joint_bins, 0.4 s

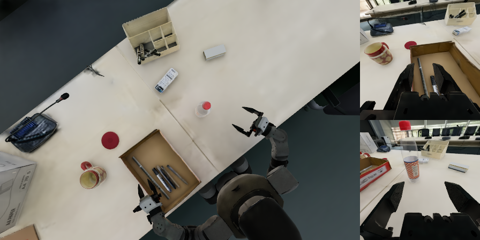R joints 14 -6 -41 -47 15 41 54, 228 -209 129, 91 35 -23, 35 -94 -4, 82. L joints 4 37 49 -45 -28 72 -35, 259 285 146, 89 -9 -45, -14 -99 -8, 37. Camera 345 27 901, 4 -3 -100, -62 -79 0

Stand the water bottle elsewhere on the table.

112 153 192 142 86 107 91 255 82 111 52 166 163 151 198 113
